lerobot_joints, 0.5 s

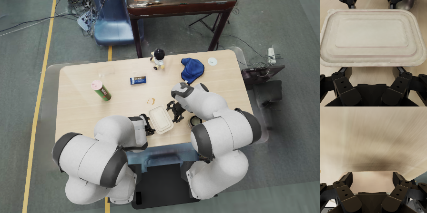R joints 24 15 -13 -143 58 128 -16, 367 -69 54, -27 58 -77, -92 -40 2, 75. L joints -12 4 -14 -161 -122 150 115, 319 45 52, 24 -60 -76, -92 -38 1, 75. Camera 77 11 1175, 31 -2 -95, -5 -100 0
{"right_j1.pos": 23.7, "right_j2.pos": 15.2, "right_j3.pos": -12.8, "right_j4.pos": -143.1, "right_j5.pos": 57.5, "right_j6.pos": 128.3, "right_j7.pos": -16.0, "right_grip.pos": 88, "left_j1.pos": -12.0, "left_j2.pos": 3.8, "left_j3.pos": -14.0, "left_j4.pos": -161.1, "left_j5.pos": -121.7, "left_j6.pos": 150.5, "left_j7.pos": 114.9, "left_grip.pos": 88}

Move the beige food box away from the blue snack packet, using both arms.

{"right_j1.pos": 22.9, "right_j2.pos": 20.3, "right_j3.pos": -11.9, "right_j4.pos": -141.0, "right_j5.pos": 62.6, "right_j6.pos": 129.6, "right_j7.pos": -21.6, "right_grip.pos": 88, "left_j1.pos": -12.1, "left_j2.pos": 10.4, "left_j3.pos": -12.8, "left_j4.pos": -157.7, "left_j5.pos": -127.6, "left_j6.pos": 150.0, "left_j7.pos": 122.3, "left_grip.pos": 88}
